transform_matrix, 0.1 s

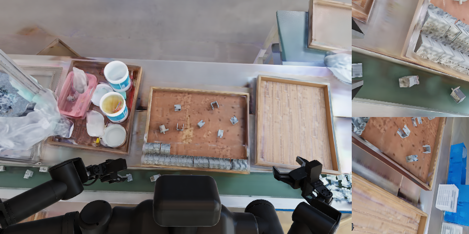R 260 -419 215, 75 35 -56, 40 -92 -4, 107. L 204 263 118, 20 -44 -88, -96 -28 -7, 57. Camera 47 19 1227, 36 2 -93, 5 -100 0
right matrix: 0.525 0.398 0.752 0.260 0.195 -0.917 0.349 -0.419 0.829 -0.037 -0.559 0.215; gripper: 0.107
left matrix: 0.217 -0.956 0.196 0.204 -0.852 -0.284 -0.440 0.263 0.476 -0.071 -0.876 0.118; gripper: 0.057

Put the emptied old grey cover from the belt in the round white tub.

left matrix: 0.255 -0.950 0.181 0.193 -0.835 -0.311 -0.454 0.270 0.488 -0.035 -0.872 0.093; gripper: 0.058
